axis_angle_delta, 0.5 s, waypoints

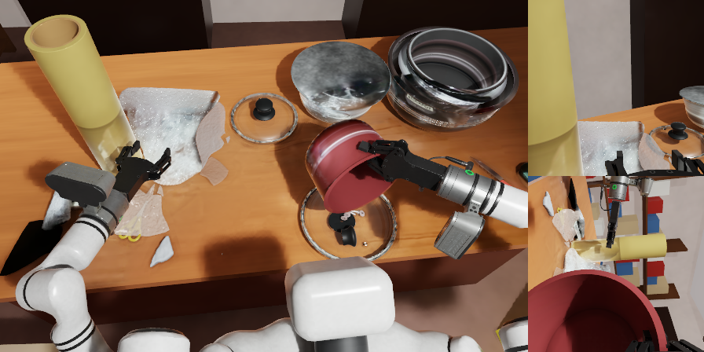R 359 -93 263, 54 84 -6, 7 3 100, 12. L 432 317 183, 93 -27 -25, -29 -96 -4, 62. Camera -60 102 816, 55 -2 -83, -4 -100 0

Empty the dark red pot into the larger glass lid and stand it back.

right position: 0.7 -0.1 0.0; rotation: -0.07 0.69 -0.72 2.5; gripper: 0.0
